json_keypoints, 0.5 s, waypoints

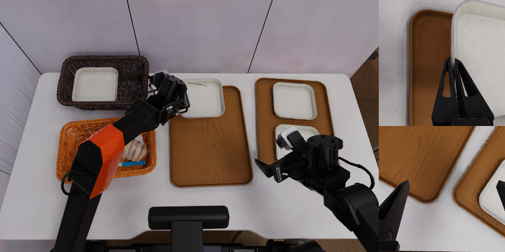R 253 -228 177, 63 35 -69, 49 -87 0, 93. L 480 28 88, 66 -25 -71, 4 -93 37, 3. Camera -1 3 860, 44 -1 -90, -1 -100 1
{"right": {"points": [177.3, -270.3, 259.8, 224.9, -178.6, 176.5, 280.8, -276.9, 177.0]}, "left": {"points": [400.6, 58.0, 172.5, 480.5, 16.8, 92.1, 479.5, 38.4, 83.5]}}

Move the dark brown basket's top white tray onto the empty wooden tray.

{"right": {"points": [170.4, -298.0, 264.9, 223.2, -208.9, 181.7, 273.6, -310.9, 182.3]}, "left": {"points": [397.2, 38.3, 149.1, 476.9, -1.7, 68.2, 476.1, 16.9, 60.7]}}
